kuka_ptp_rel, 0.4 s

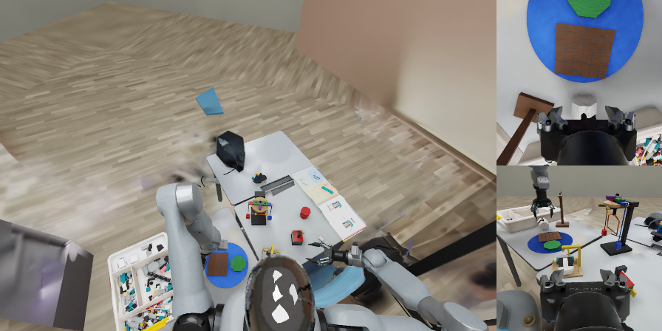R joints -46 6 -21 96 54 23 -48, 351 -233 143, 25 86 -44, 96 -28 0, 73. L joints 113 78 -32 -121 -89 26 2, 294 318 83, -5 30 -95, -99 -16 0, 82. Camera -56 63 1292, 64 2 -77, 5 -100 1

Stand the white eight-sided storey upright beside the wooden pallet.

R: PTP_REL {A1 -0.25, A2 -1.73, A3 0.11, A4 -1.02, A5 2.35, A6 1.91, A7 -1.57}
R: GRIP(74.1)
L: PTP_REL {A1 0.36, A2 -0.43, A3 -0.46, A4 0.13, A5 0.89, A6 1.24, A7 0.21}
L: GRIP(83.4)
